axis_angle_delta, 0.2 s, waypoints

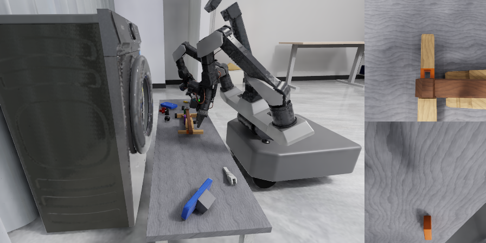R 167 -362 359, -15 67 -72, -97 -23 -1, 26. L 249 92 373, 25 -8 -96, -8 -99 7, 37. Camera 451 1023 770, -12 -92 -37, -99 13 -1

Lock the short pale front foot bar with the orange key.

right position: -0.5 2.3 -2.9; rotation: 0.74 -0.06 0.67 1.1; gripper: 2.6
left position: 0.0 0.0 0.0; rotation: -0.88 -0.32 0.36 0.2; gripper: 3.8
